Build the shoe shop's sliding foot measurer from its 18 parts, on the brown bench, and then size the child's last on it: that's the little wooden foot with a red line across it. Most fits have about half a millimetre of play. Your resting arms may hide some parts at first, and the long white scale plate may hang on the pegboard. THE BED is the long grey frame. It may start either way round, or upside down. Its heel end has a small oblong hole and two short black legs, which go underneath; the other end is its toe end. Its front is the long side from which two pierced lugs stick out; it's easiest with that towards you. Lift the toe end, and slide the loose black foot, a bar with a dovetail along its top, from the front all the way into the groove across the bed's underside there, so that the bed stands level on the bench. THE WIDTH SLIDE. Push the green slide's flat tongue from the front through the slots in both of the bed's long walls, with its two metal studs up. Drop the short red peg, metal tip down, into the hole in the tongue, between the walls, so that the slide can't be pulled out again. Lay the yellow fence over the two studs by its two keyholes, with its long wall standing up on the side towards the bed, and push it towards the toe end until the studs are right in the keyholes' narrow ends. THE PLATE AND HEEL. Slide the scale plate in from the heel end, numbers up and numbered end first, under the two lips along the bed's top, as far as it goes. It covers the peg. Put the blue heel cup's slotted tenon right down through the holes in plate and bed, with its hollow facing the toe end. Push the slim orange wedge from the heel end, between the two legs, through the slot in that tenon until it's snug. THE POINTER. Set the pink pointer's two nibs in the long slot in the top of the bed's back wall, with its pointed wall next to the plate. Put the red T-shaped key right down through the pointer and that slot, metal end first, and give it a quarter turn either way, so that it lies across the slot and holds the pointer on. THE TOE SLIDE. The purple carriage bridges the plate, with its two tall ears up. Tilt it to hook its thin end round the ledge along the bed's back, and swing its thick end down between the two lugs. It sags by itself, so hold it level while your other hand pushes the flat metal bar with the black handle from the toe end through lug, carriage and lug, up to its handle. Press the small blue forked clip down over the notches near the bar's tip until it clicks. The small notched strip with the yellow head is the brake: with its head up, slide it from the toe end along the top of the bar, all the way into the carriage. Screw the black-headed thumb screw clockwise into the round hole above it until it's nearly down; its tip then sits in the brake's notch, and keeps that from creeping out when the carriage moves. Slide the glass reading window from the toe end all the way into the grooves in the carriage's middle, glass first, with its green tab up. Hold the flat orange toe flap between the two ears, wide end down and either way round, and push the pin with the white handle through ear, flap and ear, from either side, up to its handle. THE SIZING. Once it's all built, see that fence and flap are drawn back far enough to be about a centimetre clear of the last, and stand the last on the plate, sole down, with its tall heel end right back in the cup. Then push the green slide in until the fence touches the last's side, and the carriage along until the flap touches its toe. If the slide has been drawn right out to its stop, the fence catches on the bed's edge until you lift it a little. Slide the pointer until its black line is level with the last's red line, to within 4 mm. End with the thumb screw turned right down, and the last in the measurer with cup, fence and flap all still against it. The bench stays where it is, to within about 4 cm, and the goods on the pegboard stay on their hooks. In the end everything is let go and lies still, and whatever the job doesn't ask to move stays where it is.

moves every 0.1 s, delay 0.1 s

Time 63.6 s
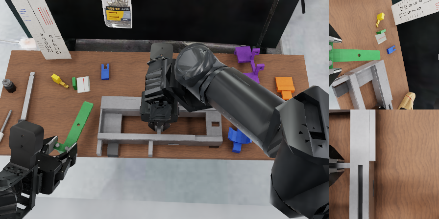C564 R492702333498600500600502498008e540613280 L443684314524564573595501468040e363609240

L531491476499497499490
L522495482
L524498483499498499490
L528498482499496500490
L536497478499497499490
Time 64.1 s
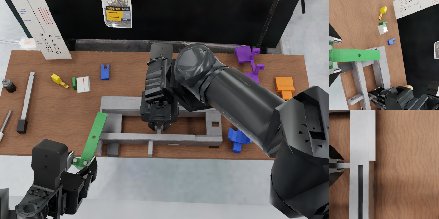C564 R492702333498600500600502498008e540613280 L455680304519564575597502475040e367615242

L525499484e514523502
L525502485499499499490e517525501
L528503486500496499490
L536505483499496499490
L525505486
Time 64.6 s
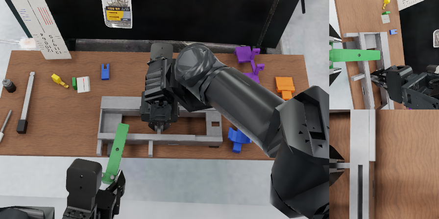C564 R492702333498600500600502498008e540613280 L469679297514563576598501481040e377629245

L525507488499498499490
L529510489500496500490
L536513485499497500490e539535490
L525510489499498500490e527526485
L522514492498496499490
